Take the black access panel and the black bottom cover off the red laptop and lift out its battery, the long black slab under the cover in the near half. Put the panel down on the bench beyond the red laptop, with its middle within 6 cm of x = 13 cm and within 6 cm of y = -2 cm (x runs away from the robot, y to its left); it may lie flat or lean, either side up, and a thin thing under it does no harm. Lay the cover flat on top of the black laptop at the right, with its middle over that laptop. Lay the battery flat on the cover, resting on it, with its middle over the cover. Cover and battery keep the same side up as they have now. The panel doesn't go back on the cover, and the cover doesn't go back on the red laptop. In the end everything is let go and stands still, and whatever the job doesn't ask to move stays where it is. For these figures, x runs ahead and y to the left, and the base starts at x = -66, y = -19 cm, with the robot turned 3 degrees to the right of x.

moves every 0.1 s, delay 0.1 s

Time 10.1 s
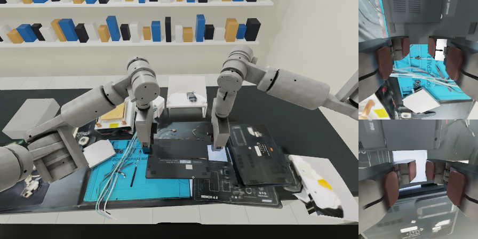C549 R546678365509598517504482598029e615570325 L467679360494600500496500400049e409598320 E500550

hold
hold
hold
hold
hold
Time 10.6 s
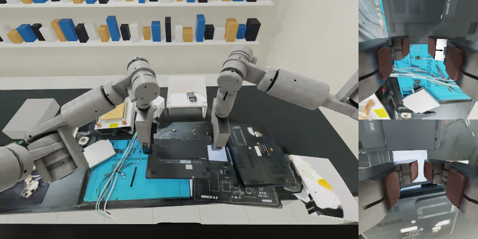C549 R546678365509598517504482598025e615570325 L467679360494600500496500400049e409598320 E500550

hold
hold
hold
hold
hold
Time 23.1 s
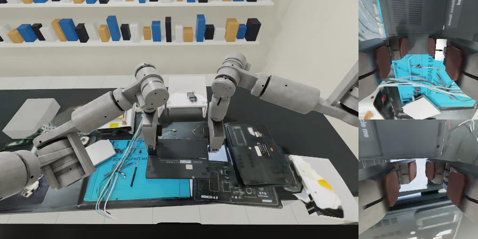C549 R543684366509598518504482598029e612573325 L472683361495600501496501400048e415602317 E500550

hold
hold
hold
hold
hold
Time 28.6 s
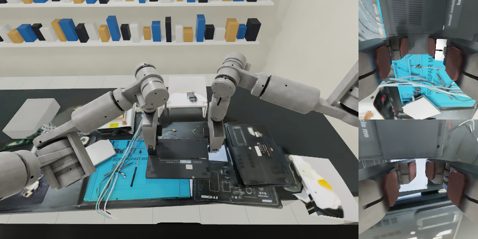C549 R543684366509598518504482598029e612573325 L472683361495600501496501400048e415602317 E500550

hold
hold
hold
hold
hold
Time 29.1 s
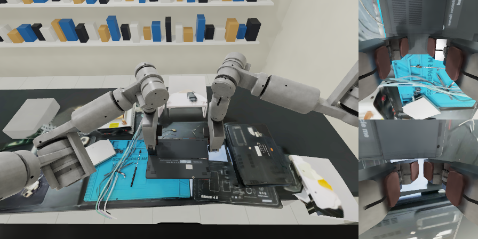C549 R543684366509598518504482598024e612573325 L472683361495600501496501400048e415602317 E500550

hold
hold
R499500500 L500499499
R499499500 L501498499
R498499500 L501499500
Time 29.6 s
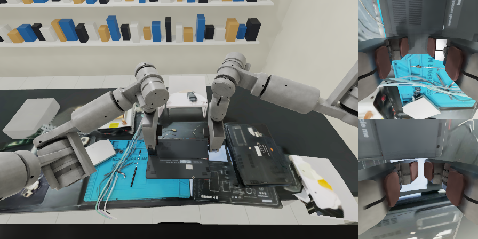C549 R543684366509598518504482598023e612573325 L472683361495600501496501400049e415602317 E500550

R497500500 L502500500
R497500499 L503500499
R497500499 L502500500
R497500500 L503500500
R497500500 L503500500
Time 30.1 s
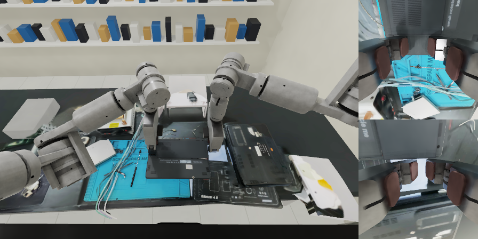C549 R543684366510598518503482598026e611573325 L472683360494600501496500400048e416601317 E500550

R497500500 L503500500
R496500500 L503500500
R497498500 L502499500
R497496500 L502497499
R497494500 L502494499
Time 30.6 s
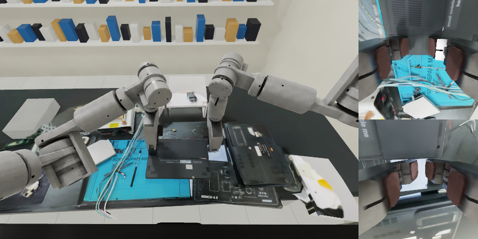C549 R543684366510598517503482598026e610573325 L472683360493600500496500400048e416601317 E500550

R498491500 L501492500
R498489500 L502489500
R498487501 L502487500
R498489501 L502490501
R498492500 L502492501
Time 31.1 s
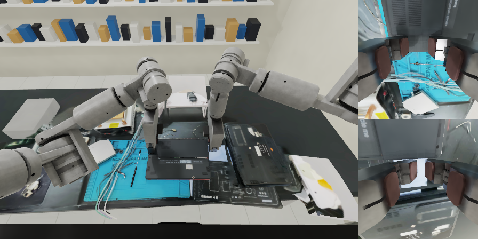C549 R543680365510598517503483598026e610571326 L472679360493600500496500400048e417599318 E500550

R498496500 L501495500
R498498500 L501499500
R498499500
hold
R498500500
R498500500
R498499500
R498499500
R498500500
R498500500
R498499500 L502499500
R498499500
R498500500
R497499502 L502500502
R496499504501499501500 L503499504500499500500
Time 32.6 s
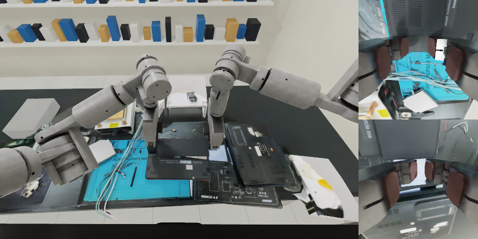C549 R543678365510598517503483598026e610570326 L472677360493600500496500400048e417598319 E500550

R497498510 L502498508501499499500
R497496514502499500500 L502497513502499499500
R496495521503499500500 L501497519503498500500
R497495526504499500500 L501497523504498500500
R497496530505499500500 L501498527505498499500
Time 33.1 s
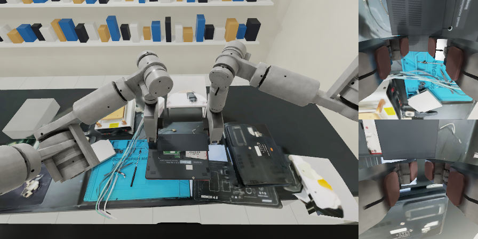C549 R543677374511597521501479598026e609569326 L472676367493600503498503400049e418595320 E500550

R496497533505498500500 L500498530505498499500
R496499534504498501500 L500500531505498499500
R496500534504499501500 L501502531505498499500
R497503531504499500500 L500505527504498500500
R496505527504499500500 L500507525504498500500
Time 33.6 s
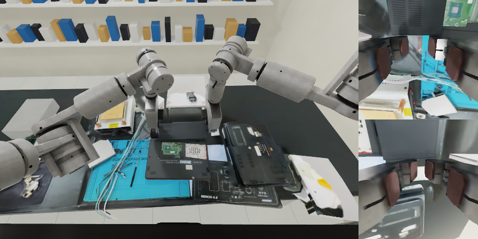C549 R542676392510595530498470595026e606568326 L472677383494599512501512401049e418592321 E500550

R496508522504499501500 L501510521503499500500
R497512519503499501500 L501512517502499500500
R498515513 L501514512
R497516509 L501516508
R497514504 L501515503
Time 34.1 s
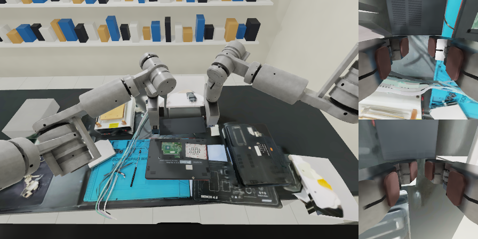C549 R542681404509593535496465594026e603570326 L472683393494598517503517401049e419591322 E500550

R497513499 L501512500
R497509499 L501509500
R497505499 L501506500
R498502500 L502502500
R498501500
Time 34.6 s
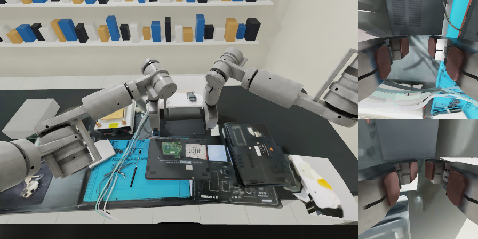C549 R542686404509593535496465594026e602572325 L472688394494598517503517401049e420592321 E500550

R497500499 Le501504498
R497500499 Le500505498
R497500500 L502501499
R497499500
R498499499
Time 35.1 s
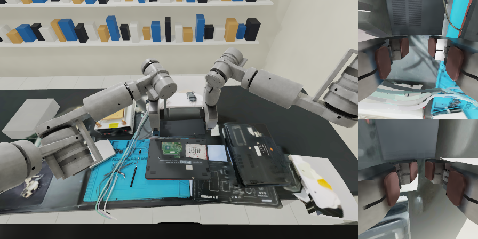C549 R542687404509593535496465594026e602573325 L472688394494598517503517401049e420592321 E500550

R498500499
R497500500
R497500500
R498500500
R498499500
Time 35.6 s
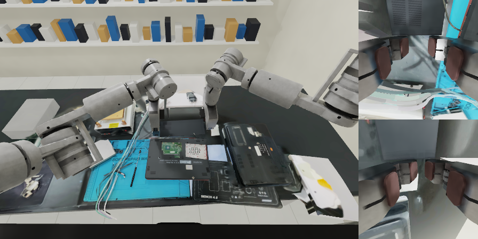C549 R542687404509593535496465594026e602573325 L472688394494598517503517401049e420593321 E500550

R497499499
R499500500 L499499500
R502500500 L496499499
R502498500 L495499499
R502496500 L494500499
R503491500 L495493500
R503486500 L497487500
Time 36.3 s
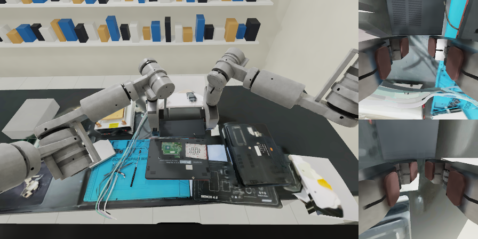C549 R542686403508593535496466594026e603572325 L472687393495598517502517401049e419593321 E500550

R502483499499500500500 L499485498499500500500
R501481497497500500500 L499482497498500500500
R500476487495501501500 L497476489495501500500
R501471477493502501500 L495472481492501500500
R502474465491502501540 L493473470491501499481
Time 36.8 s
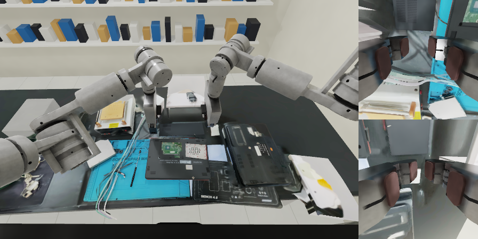C549 R542675398507596529497472596026e605567326 L469677389495599510502511401049e418589323 E500550

R503480455489503501540 L490477460490502500481
R504488449489503501540 L489486453489503500500
R504494445489503502531 L486494449489502500500e482505502
R505502446490502502511 L486502451490501500500e478511499
R505507448492502501500 L484507453492501500500
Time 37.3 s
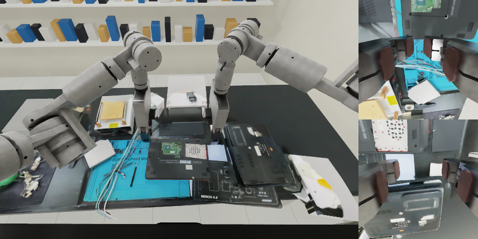C549 R543667372506599509502491600096e609564327 L464669365496599491498491400030e414588324 E500550

R504513455494501500500 L488512459494501500500
R504516463497500500500 L490516466496501500500
R503517475 L493517478
R502517487 L497517488
R500509494 L499510494
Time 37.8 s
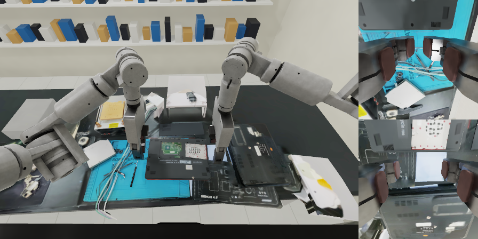C549 R545674352505600501504499600097e616570325 L458675347495598482496482402027e407599320 E500550

R500502498 L499503498
hold
hold
hold
hold
hold
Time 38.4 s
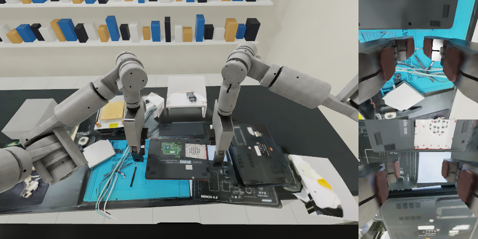C549 R545676351505600500504500600097e616572325 L458677346495598482496482402028e406600319 E500550

hold
hold
hold
hold
hold
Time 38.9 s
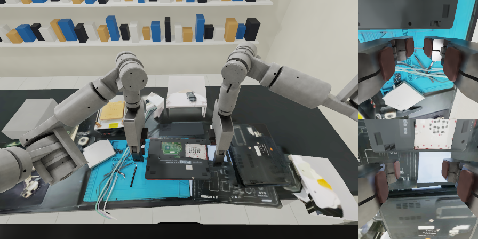C549 R545676351505600500504500600097e616572325 L458677346495598482496482402030e406601319 E500550

R501504499 L498504500
R501509498 L496507500
R500511498 L499510499
R498512499 L502511499
R497510500 L503509499
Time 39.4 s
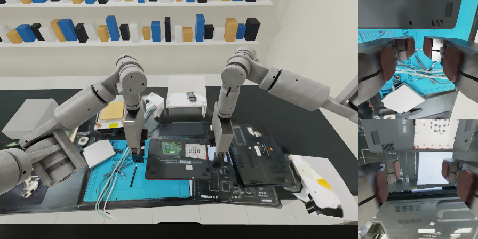C549 R545680351505600501504499600097e617573325 L458680346495598483497482402029e405602318 E500550

R497508499 L503508500
R496505499 L503505500
R497502500 L503502500
R497501500 L502501500
R498501500 L502501500
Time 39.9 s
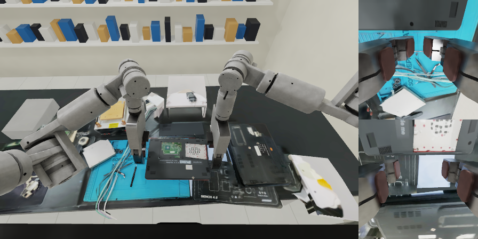C549 R544683351505600501505499600097e615575324 L458683346495598482497482402027e405603318 E500550

hold
hold
hold
hold
hold
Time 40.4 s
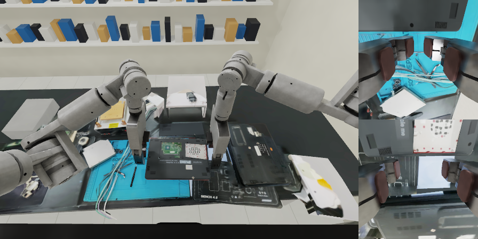C549 R543683351505600501505499600097e615575324 L458683346495598482497482402029e406603318 E500550

hold
hold
hold
hold
hold
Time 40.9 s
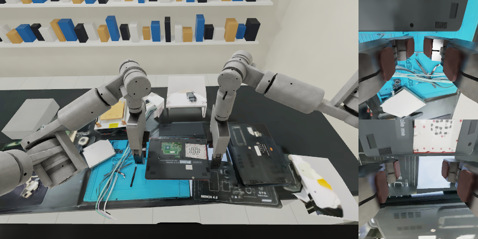C549 R543683351505600501505499600097e615575324 L458683346495598482497482402029e406603318 E500550

hold
hold
R499500498 L502500499
R498501496500501500500 L503500498
R497501497 L504500499
R496500499 L504501500
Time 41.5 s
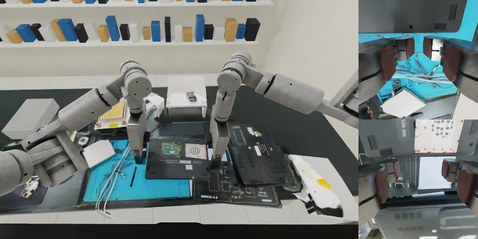C549 R543683350505600501505499600097e615575324 L459683346495598482497482402027e406603317 E500550

R496500500 L504500500
R496500500 L504500500
R496500500 L504500500
R496500500 L504500499
R497499500 L503499500
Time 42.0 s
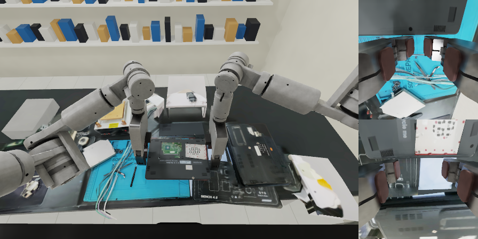C549 R543684350507600501505499600097e613575324 L460684346494598482497482402029e408603317 E500550

R497498500 L502498500
R497495500 L502495500
R498493500 L502493500
R498488500 L502488500
R498483500 L502483500
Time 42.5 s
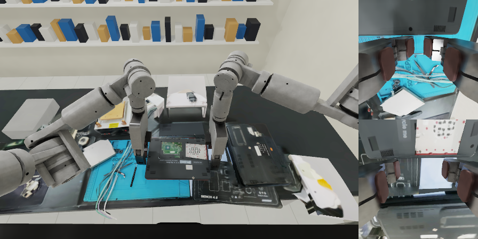C549 R543682349507600500505500600096e612575325 L460682346493598482497482402029e409601318 E500550

R498478501 L502478501
R498475500 L502475501
R497476501 L502477501
R497478501 L502479501
R497482500 L502483500
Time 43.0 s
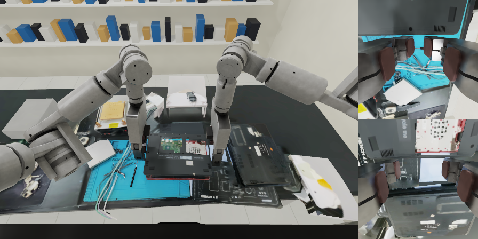C549 R543670349507600500505500600096e612569326 L460670346493598482497482402029e410597320 E500550

R497486500 L502487500e495488506
R498493500 L501493500e494491505
R497498501 L500497502
R497500500
R498500500
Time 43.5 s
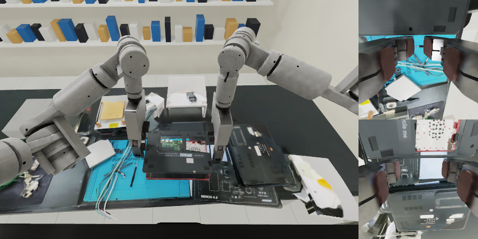C549 R543666349507600500505500600096e612566326 L460666346493598482497482402029e409593322 E500550

R498500500
R498500500
R498499500
R497499500
R497500500
R498500500
R498499500
R497499500
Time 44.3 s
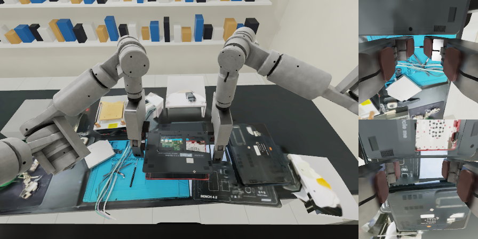C549 R543666349507600500505500600096e612566326 L460666346493598482497482402029e409593322 E500550

R497500499
R498500499
R498500500
R497499500
R497499500
R500500504 L504500504
R502500509 L507500509
R508499518 L513500518
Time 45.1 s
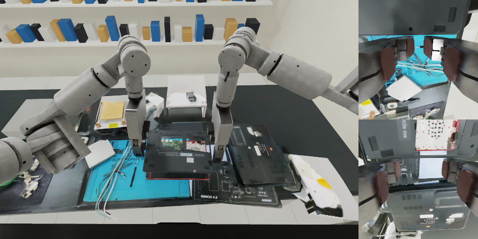C549 R543666351507600500505500600096e612566326 L461666347493598482497482402029e411591323 E500550

R513499525 L517499525
R513500526 L517499525
R512499524 L516499524
R508499516 L512498516
R503500509 L507498509
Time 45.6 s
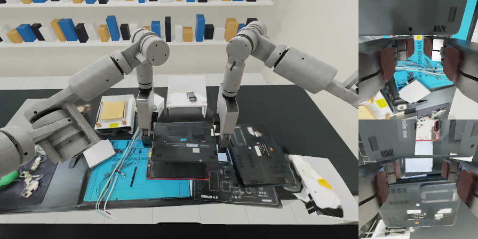C550 R551666362507600500505500600096e615564326 L468666359493598482497481402029e419581325 E500550

R500499504 L504499504
R498499501 L503499501
R497500500 L502500500 B500500505
R497500500
R498499500
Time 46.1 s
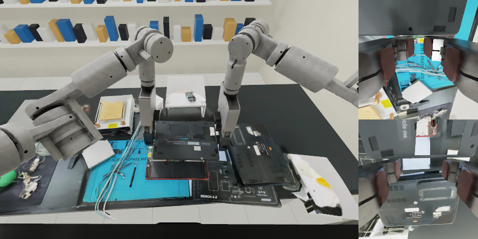C550 R552666364507600500505500600096e615564326 L469666361493598482497482402029e422578326 E500550

R497499500
R497500500 B500500506
R498500500 B500500508
R497499500 B500500510
R497499500 B500500513
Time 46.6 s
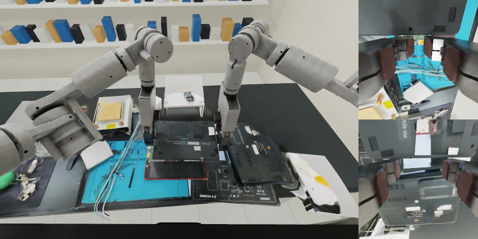C550 R552666364507600500506500600096e615564326 L469666361493598482497482402029e421578326 E500550

R498500500 B500500514
R497500500 B500500512
R497499499 B500500512
R498499500 B502496509
R498500500 B505491507
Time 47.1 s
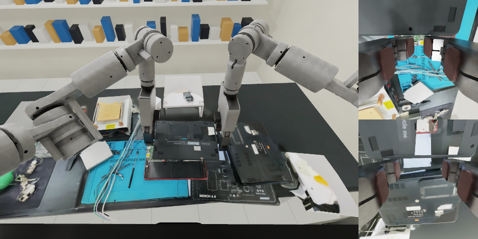C550 R552666364507600500506500600096e615564326 L469666361493598482497482402029e422578326 E500550

R497500499 B507487505
R497499500 B509483501
R497499500 B510480495
R497500500 B510480489
R498500500 B509480487
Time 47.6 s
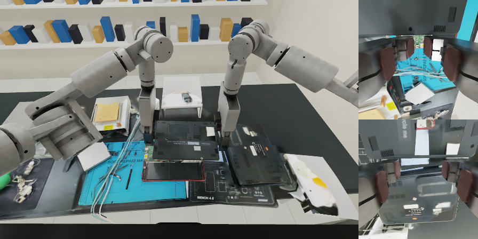C550 R549670361507600500505500600096e612568322 L466669357493598482497482402029e418582322 E500550

R498500500 B507481483
R497499500 B506481481
R497499499 B505481480
R497500500 B506481480
R497500500 B508482480
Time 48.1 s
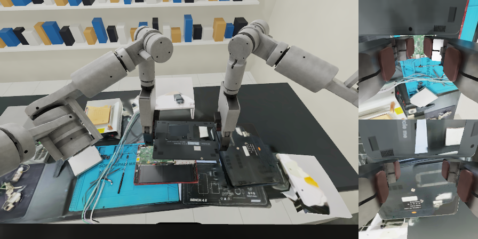C551 R548666361507600500506500600096e611564323 L466666358493598482496482402029e417578323 E500550

R497499500 B509481478
R498499500 B508484477
R498500500 B508482472
R497500500 B506485473
R497499500 B505485472
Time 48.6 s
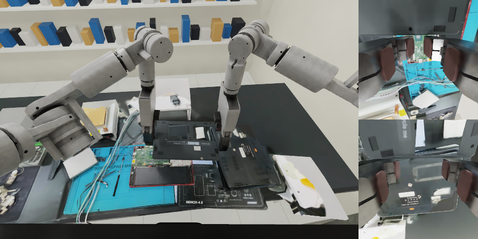C550 R552670362507600500506500600096e616568323 L470669359493598482496482402029e422582324 E500550

R497499499 B505485472
R498500499 B506485473
R498500500 B506484475
R497500500 B508483477
R497499500 B510481477
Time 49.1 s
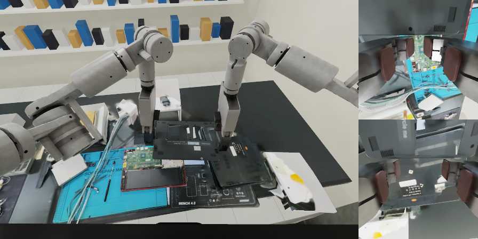C551 R550671363507600500504500600096e614569326 L467671358493598482498482402029e420583323 E500550

R497499500 B511480479
R497500500 B510480478
R498500500 B509480478
R498499500 B505485477
R497499500 B503484473
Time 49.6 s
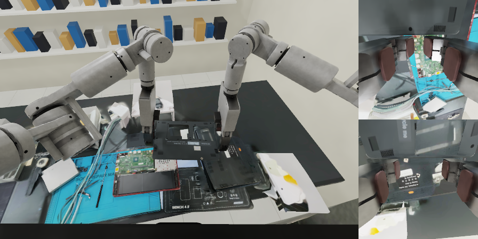C549 R551662365507600500505500600096e615560327 L468662361493598482497482402029e421574326 E500550

R497500500 B502484469
R497500500 B504483471
R498500500 B506483470
R498500500 B508483472
R497499499 B509482474
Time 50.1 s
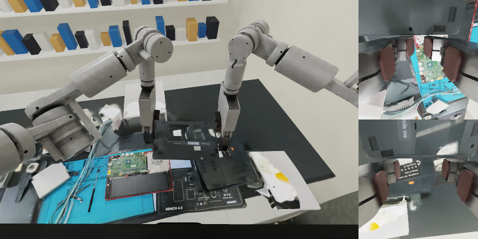C550 R551668362507600500504500600096e614567324 L468668358493598482498482402029e421580322 E500550

R497499499 B508482474
R498500500 B508482475
R498500500 B508483475
R497499500 B508482473
R497499500 B507484472
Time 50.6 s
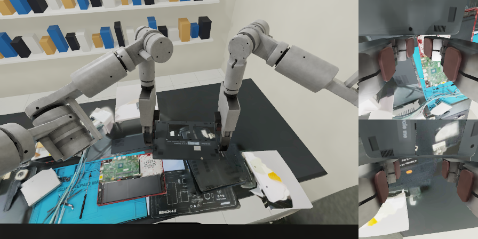C550 R553668363507600500505500600096e617566325 L470667359493598482497482402029e423580324 E500550

R497500500 B506485471
R497500500 B506484469
R498499500 B503488469
R498499500 B502487467
R497500500 B499490470
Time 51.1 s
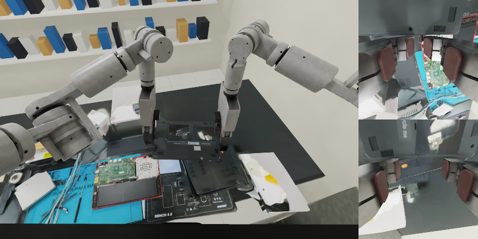C550 R552667363507600500506500600096e615565324 L469667360493598482497482402029e422579325 E500550

R497500500 B495494473
R497500500 L502500500 B494497478
R497499500 B494500485
R498499500 B497502491
R498500500 B500505491
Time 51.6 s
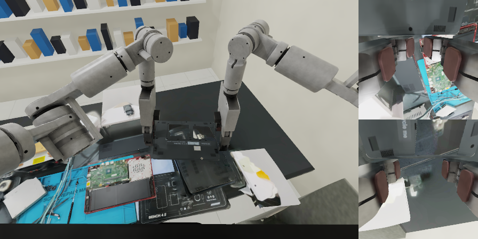C550 R548670360507600500505500600096e611568322 L465670356493598482497482402029e418582321 E500550

R497500500 B503508493
R497499499 B506511493
R497499500 B508513496
R497500500 B509514498
R497500499 B509514499
